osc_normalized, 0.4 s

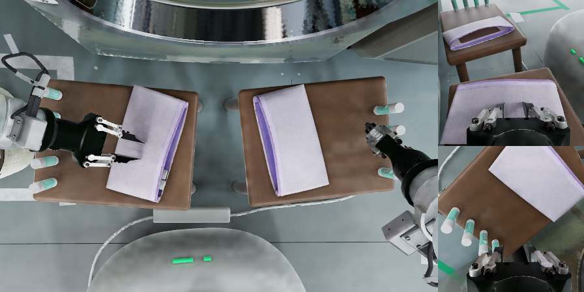R 456 -316 371, 38 -10 -92, 57 81 15, 36. L 424 113 287, -20 -68 -71, -96 29 0, 30. Camera 452 -2 956, -3 -6 -100, 0 -100 6

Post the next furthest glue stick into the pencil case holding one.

[0.087, -0.178, -0.044, -0.175, -0.085, 0.126, 0.26, 0.000, 0.000, 0.000, 0.000, 0.000, 0.000, 0.38]
